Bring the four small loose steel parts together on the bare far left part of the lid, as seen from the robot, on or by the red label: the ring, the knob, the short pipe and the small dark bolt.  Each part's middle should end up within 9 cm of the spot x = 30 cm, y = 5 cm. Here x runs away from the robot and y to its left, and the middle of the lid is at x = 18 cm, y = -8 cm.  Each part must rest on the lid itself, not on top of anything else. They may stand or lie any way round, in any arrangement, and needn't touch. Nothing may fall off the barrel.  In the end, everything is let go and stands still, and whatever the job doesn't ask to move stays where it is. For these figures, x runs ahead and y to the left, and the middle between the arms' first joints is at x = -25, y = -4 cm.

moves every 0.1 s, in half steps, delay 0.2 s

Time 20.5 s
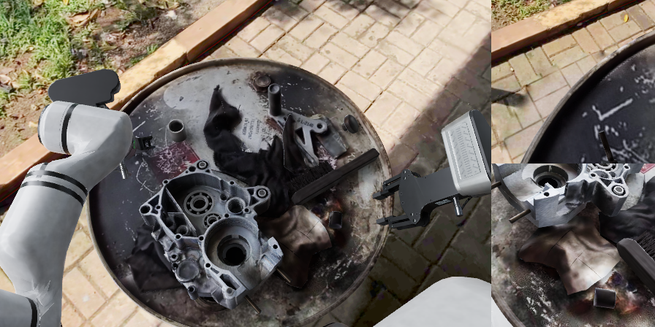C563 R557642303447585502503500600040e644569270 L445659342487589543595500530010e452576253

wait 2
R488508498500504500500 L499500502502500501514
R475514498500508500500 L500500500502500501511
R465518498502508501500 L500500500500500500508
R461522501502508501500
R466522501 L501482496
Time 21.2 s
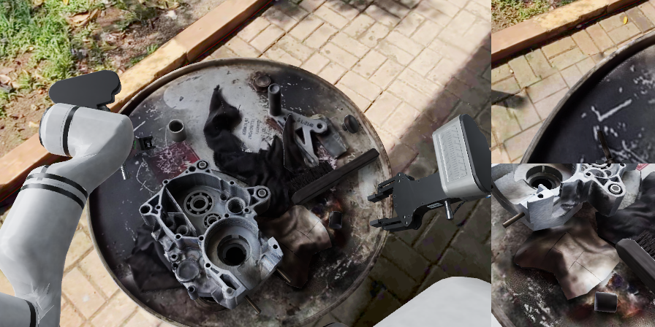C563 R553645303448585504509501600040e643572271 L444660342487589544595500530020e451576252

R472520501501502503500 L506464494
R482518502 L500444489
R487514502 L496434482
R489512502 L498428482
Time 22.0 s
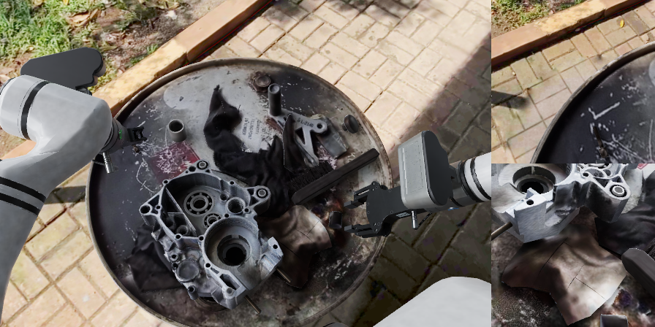C563 R546653303447585506512501599040e638581273 L442641333487589543596500529020e440570246

R495504502 L469480466
R495506502 L463478455
R495508502 L449474444
R495504502 L466484463
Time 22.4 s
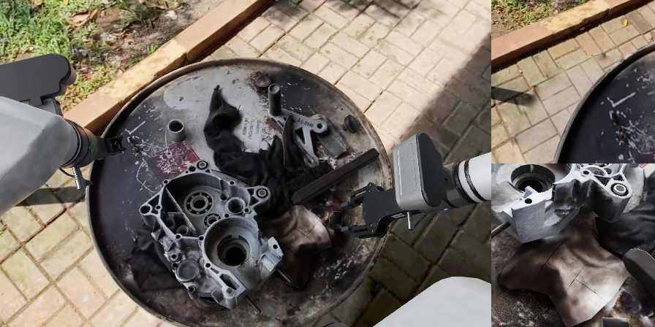C563 R545654303447585506512501599040e637582274 L437637326487589544596499529020e434569239

R495504502 L469486468
R495506502 L472484465
R496508501 L466484463e482502466
R496504501 L477490475e491504478
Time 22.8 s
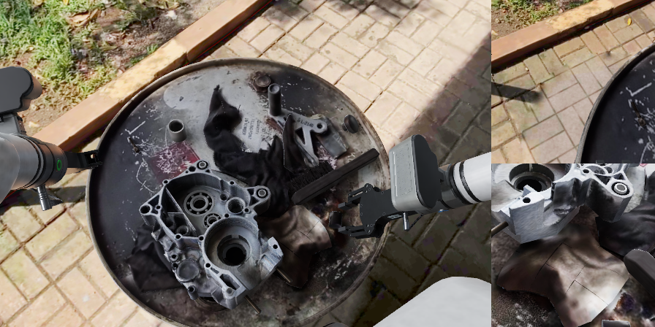C563 R544655303447585506512500599040e636584274 L429633317487589544596500530020e428568231

R495504502 L484494480
R495506502 L485492482
R495508502 L484492484
R497504503 L489494488
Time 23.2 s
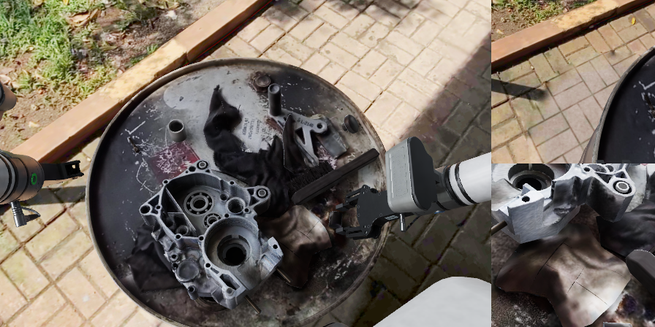C563 R544656303447585506512500599040e636585274 L426632314487589543596500530020e426567226

R497504503 L493494489
R495506502 L493494489
R495506502 L493494491
R495502502 L493494491
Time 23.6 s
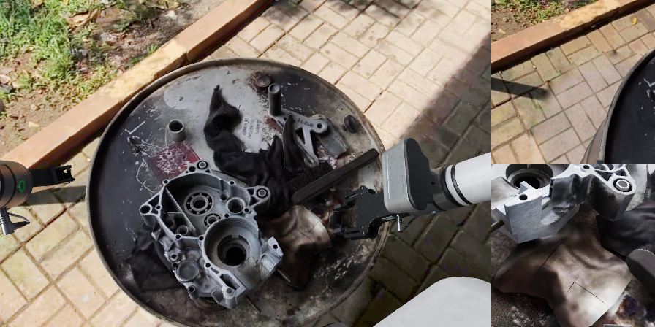C563 R543658303447585506512501599040e635586274 L424631311487589543595500530020e425567224

R497502501 L491494490
R497502501500500500473 L494496494
R499500502500500500473
R499500502500500500483
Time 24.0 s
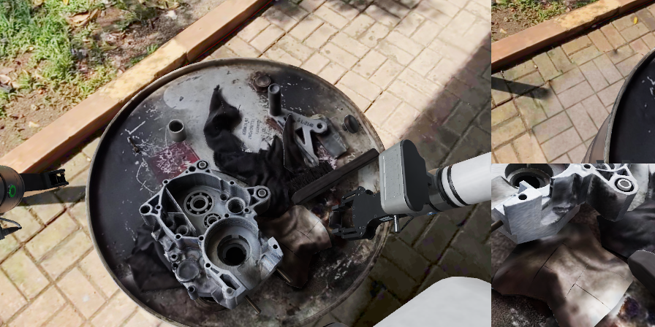C563 R542658303447585506512501599031e634586274 L423630310487589543595500530020e424566222

R500500500500500500492
R500500500503500499492
R500500500503500499492
hold
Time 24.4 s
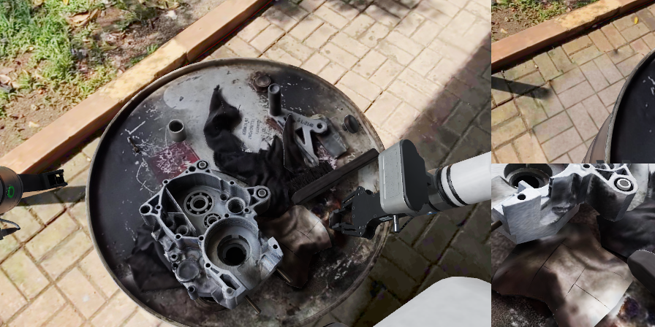C563 R542658304447585507512500599022e634586274 L423630310487589543595500530020e424566222

hold
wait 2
R501484504
R500466506
R499432515500502500490
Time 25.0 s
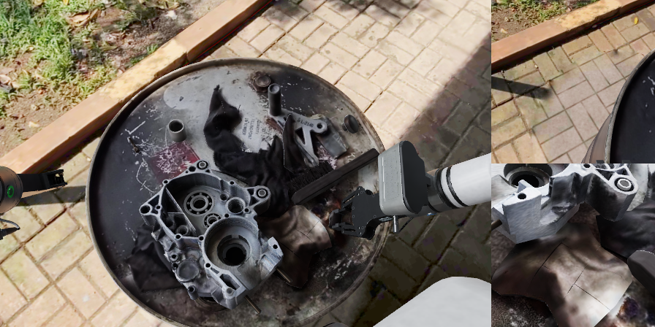C563 R542657303448585506513500599022e634585275 L423630310487589543595500530020e424566222

R499408516
R476408528502504501490
R453420532503508499490
R436450531504506499490
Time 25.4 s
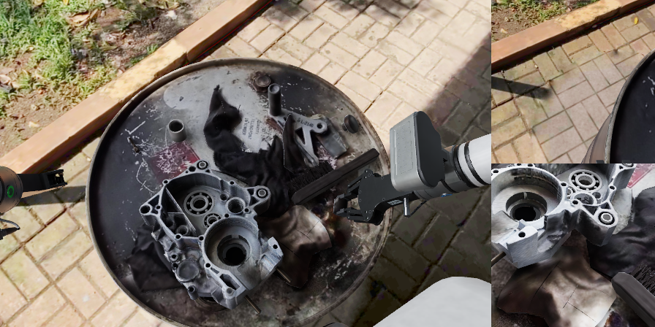C563 R541642307448585508517502599022e633580283 L423630310487589543595500530020e424566222

R429476526506504502490
R428490524502504501490
R452492515
R452494517502502501490
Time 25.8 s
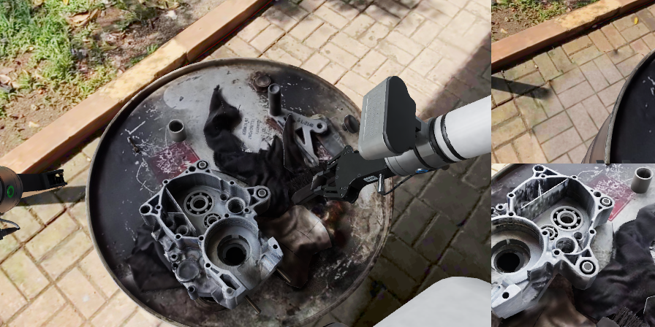C563 R528635313449585512523500597022e622578296 L423630310487589543595500530020e424566222

R442500522502506501490
R426494525503506503490e424520529
R453496513
R452498511499502502490
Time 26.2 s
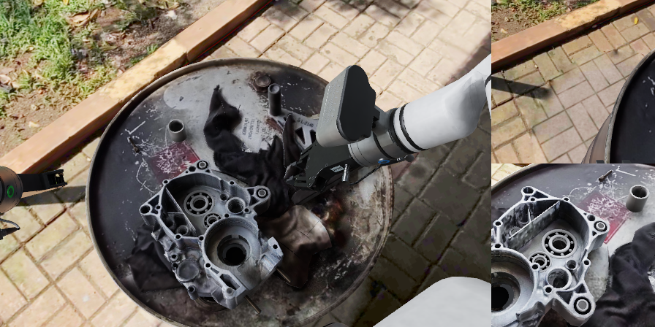C563 R517635317449585515527499596022e611580303 L423630310487589543595500530020e424566222

R442500520500506500490
R428496524502508501490
R453496513
R453498513499502502490
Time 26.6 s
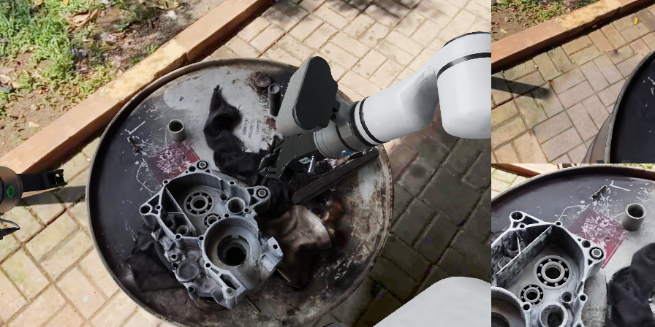C563 R506635321449585517531499595022e600582306 L423630310487589543595500530020e424566222

R440500521499506502490
R426496523501506503490
R452496511
R454496511502504501490
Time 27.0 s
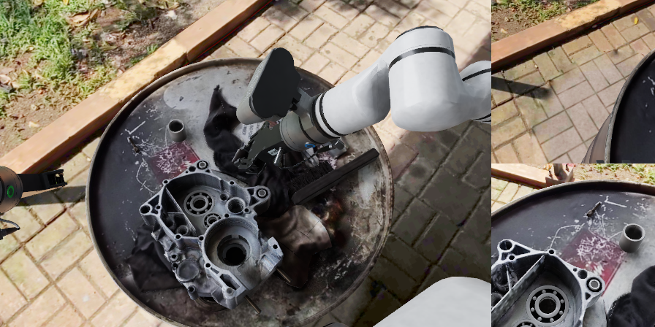C563 R494635325449584519535499594022e587581308 L423630310487589543595500530020e424566222

R440498519502506501490
R432496519501506503490
R432498519499506502490
R429498522499506502490
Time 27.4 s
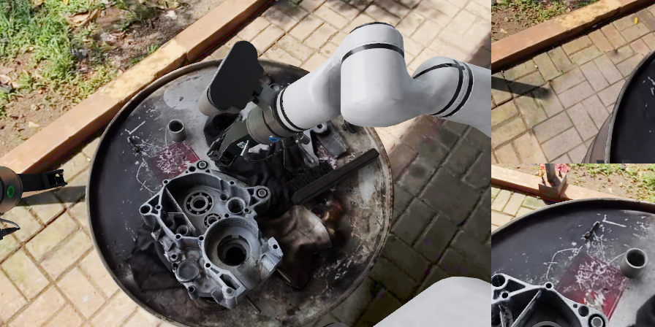C563 R483635329450584522539499592022e576580308 L423630310487589543595500530020e424566222

R444496514
R447498513501504503490
R438504521501508503490
R434510519501508503490
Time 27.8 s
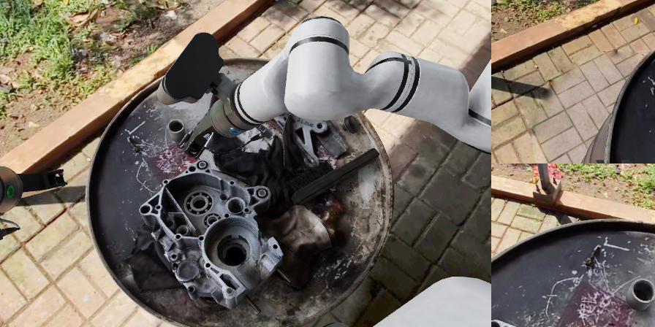C563 R472636334451583524544499590022e564577306 L423630310487589543595500530020e424566222

R442516516501508503490
R456526512501508503490
R463530508501508503490
R477534505501508503490
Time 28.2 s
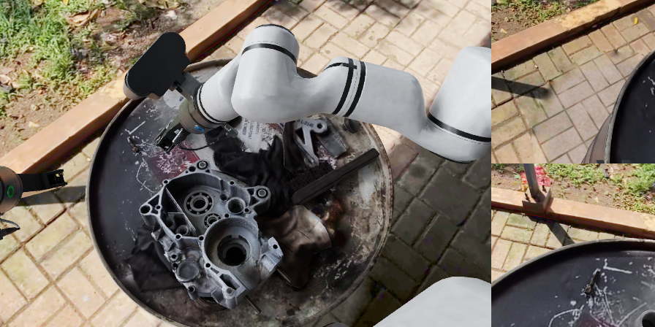C563 R462639337451582528549499587022e556576303 L423630310487589543595500530020e424566222

R484534503501508503490
R490534503499506502490
R493530502499504502490
R493524502501504503490
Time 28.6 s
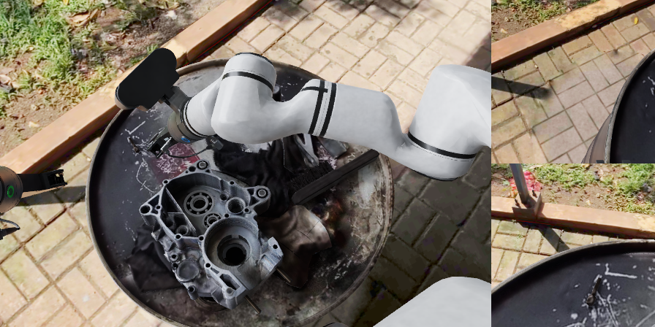C563 R459646338451582531554500584022e552578299 L423630310487589543595500530020e424566222

R495522502
R497520501500502500490
R499518502
R496514501502502501490
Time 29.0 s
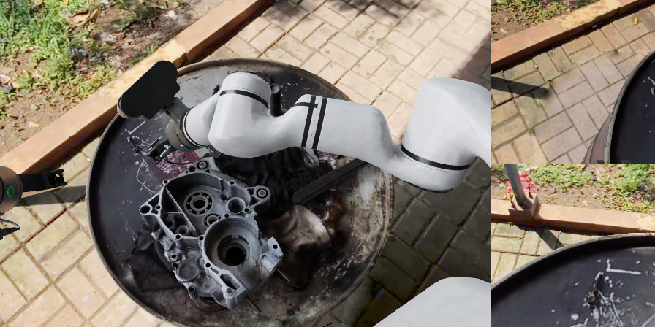C563 R458652339452581532556500583022e550580297 L423630310487589543595500530020e424566222

R497512501
R496512499e497492503
R497514501e497490503
R498508506
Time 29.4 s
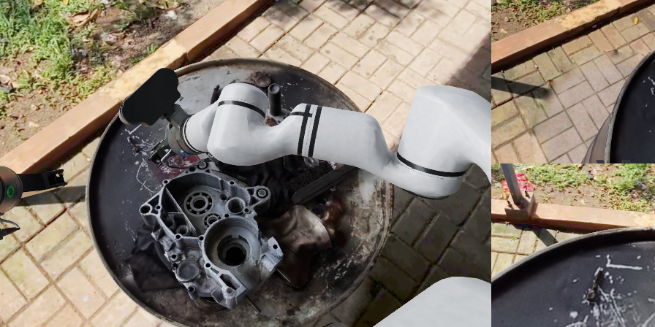C563 R458655338452581533556500583022e549581296 L423630310487589543595500530020e424566222

R498508506
R498512499
R498514499
R498508499
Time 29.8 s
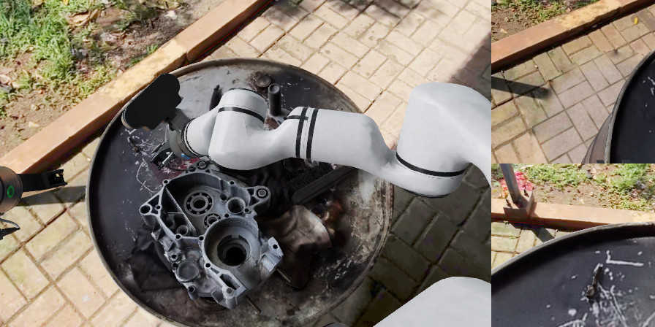C563 R458657339452581534557499582022e549580296 L423630310487589543595500530020e424566222

hold
hold
hold
hold
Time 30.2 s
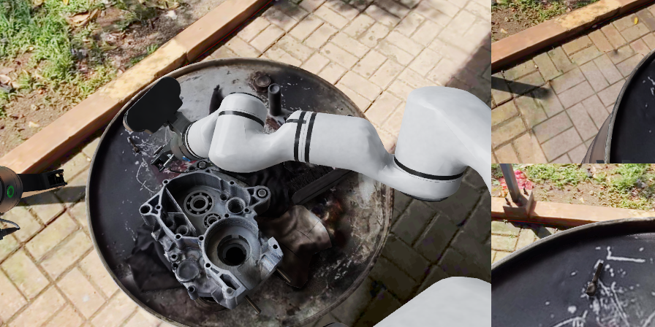C563 R458658339452581534556499583022e548581295 L423630310487589543595500530020e424566222

R498498499499500502514
R498500499499500502514
R501500503500500500511
hold
hold
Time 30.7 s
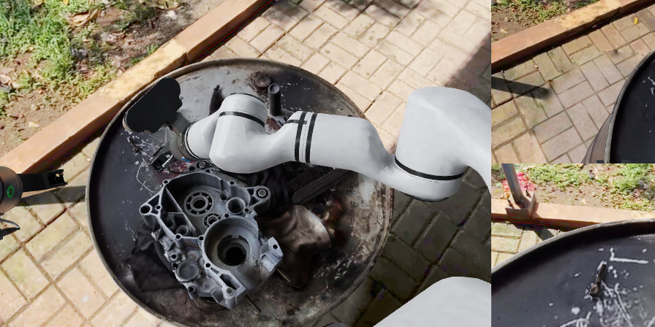C563 R458658339451581533556500583035e549581295 L423630310487589543595500530020e424566222

hold
hold
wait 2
R505484498
R508466494
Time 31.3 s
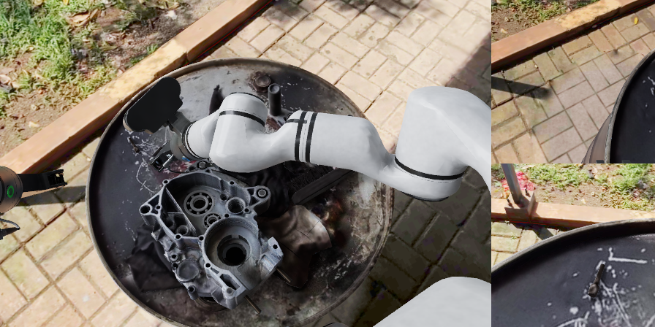C563 R458658339451581533556500583035e550580296 L423630310487589543595500530020e424566222

R518432491
R529408489
R547424499501496498500
R561452506501494498500
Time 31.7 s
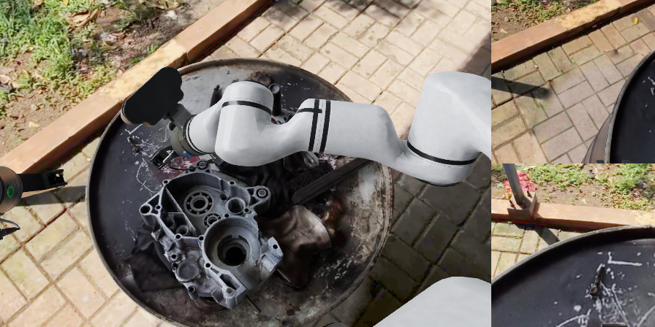C563 R461646336451581533556501583035e555578301 L423630310487589543595500530020e424566222

R571466510499494496500
R544480507
R545490511501496498500
R559494506499490497500
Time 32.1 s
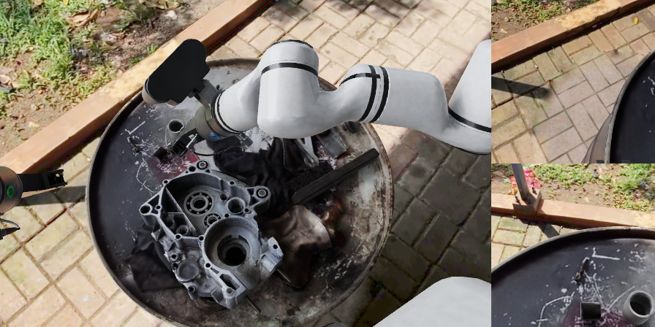C563 R473638336452582530552499586035e568576308 L423630310487589543595500530020e424566222

R576492514497490497500
R551494511
R551496511499496497500
R561494506499490497500
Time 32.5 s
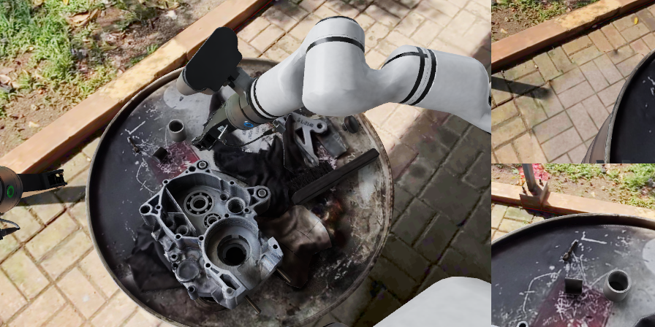C563 R484636338451583526546499589035e579575311 L423630310487589543595500530020e424566222

R575494516499490497500
R551498511
R552498510499496497520
R561494506499490497520
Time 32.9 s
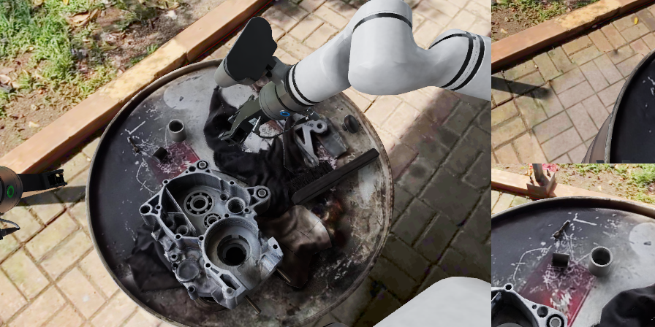C563 R495636340452585523541499591035e588574311 L423630310487589543595500530020e424566222

R576494514499492497513
R552496510
R550498509498494499500
R561496508499488497500
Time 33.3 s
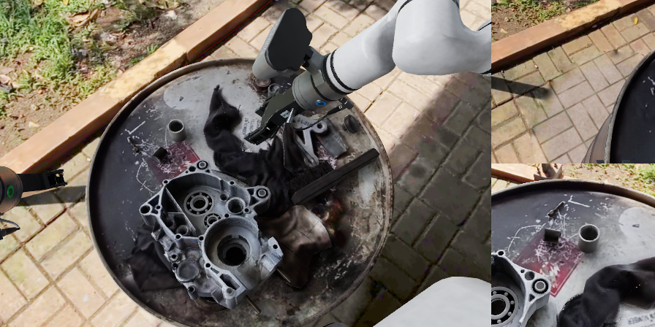C563 R508634341451585518533499594055e600573310 L423630310487589543595500530020e424566222

R575498516499492497500e555498483
R551498511e534504487
R552504510499496497500
R562502511501490498500
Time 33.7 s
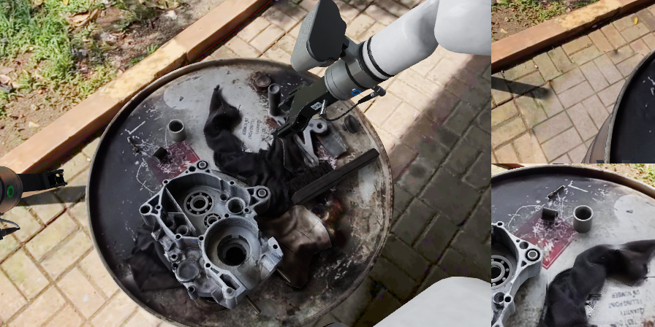C563 R518634343451586515528499596055e607572308 L423630310487589543595500530020e424566222

R577502516499492496500
R552502510
R549504513499496497500
R561504513501488496500
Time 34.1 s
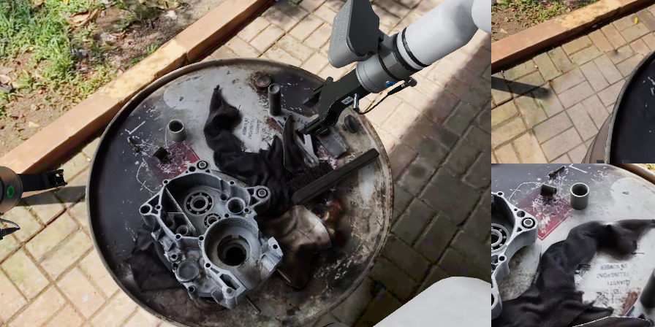C563 R531634345452587511519498598055e615570305 L423630310487589543595500530020e424566222

R564506516501494496500
R561506515501494498500
R566508517501490496500
R566510519502492494500
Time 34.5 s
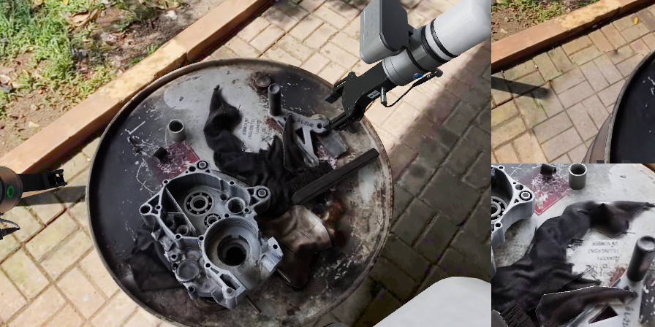C563 R543635348453588509511496599055e619569303 L423630310487589543595500530020e424566222

R555510517501492496500
R548508515501494498500
R542506513501496498500
R537506511501494496500
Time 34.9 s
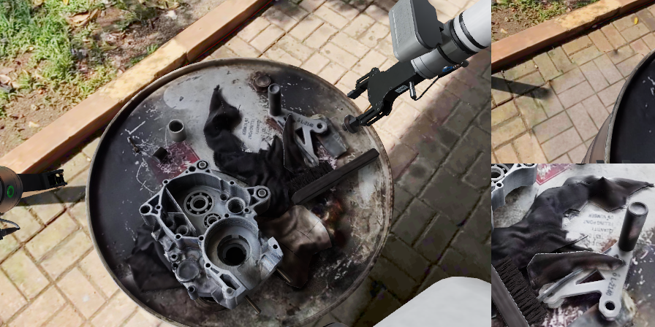C563 R554636351455589507504494600055e622568302 L423630310487589543595500530020e424566222

R533506509
R527504507501496498500
R525504507
R521504505500498500500
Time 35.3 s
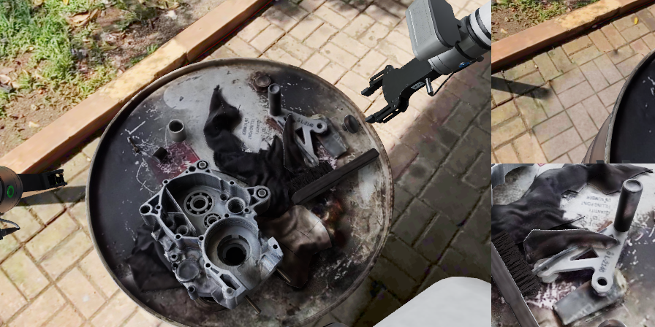C563 R560637353456590506500493600055e623567301 L423630310487589543595500530020e424566222

R520504505501496498500
R518504504
R513502505
R513502505500498500500
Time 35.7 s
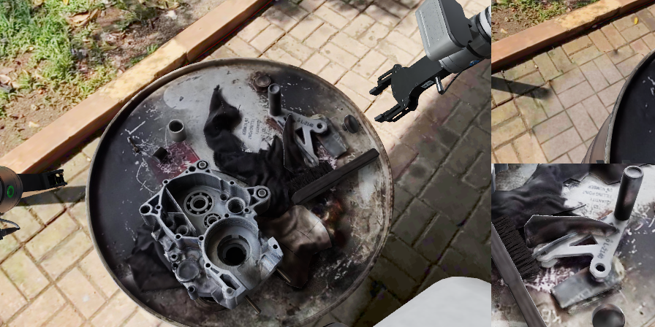C563 R564638354457590506497492600055e623567301 L423630310487589543595500530020e424566222

R515502505
R513500505501498498500
R513500505
R513502505503496499500
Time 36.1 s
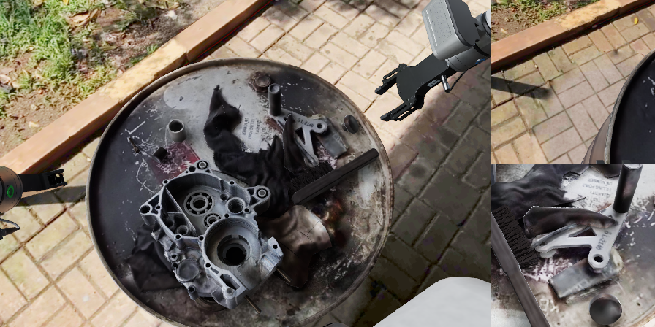C563 R567638355457590505496492600055e623567301 L423630310487589543595500530020e424566222

R516504503
R510502501
R504500501
hold
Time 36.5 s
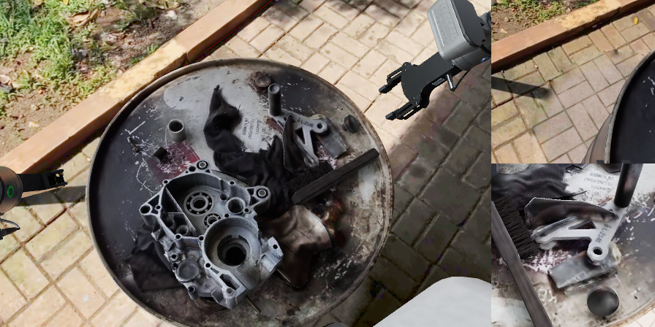C563 R569639355458590506494491599055e623567301 L423630310487589543595500530020e424566222

hold
R489510500
R479518499
R471526498500502500500
R466530499
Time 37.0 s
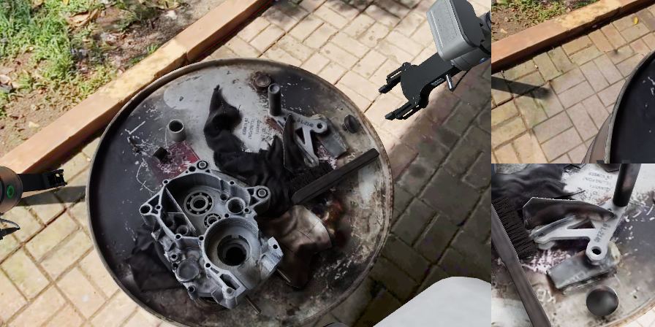C563 R567640355458590506494491599055e622567301 L423630310487589543595500530020e424566222

R469530498
R473528499
R480526502
R485526501
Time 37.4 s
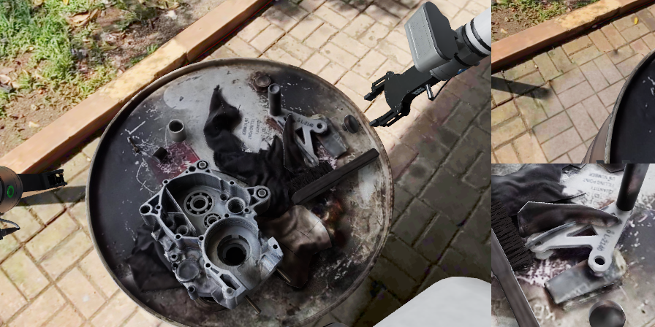C563 R561646355458590506495491599055e620571302 L423630310487589543595500530020e424566222

R487524500
R489522500
R491520501
R491518501
